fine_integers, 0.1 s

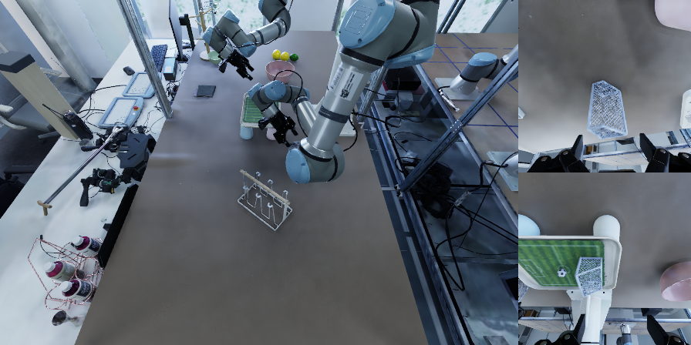R 465 -118 225, -70 1 -71, -2 -100 0, 88. L 243 292 123, -62 33 -71, -46 -89 0, 88. Camera 376 1125 1004, 3 -58 -81, -100 -4 -1
46507,-11761,22452,-28991,351,11932,8760,24284,29200,12303,-26702,6521,10915,8760

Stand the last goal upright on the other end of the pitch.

46505,-11771,22439,-28989,358,11952,8760,23739,28220,12628,-24752,9835,10184,8760
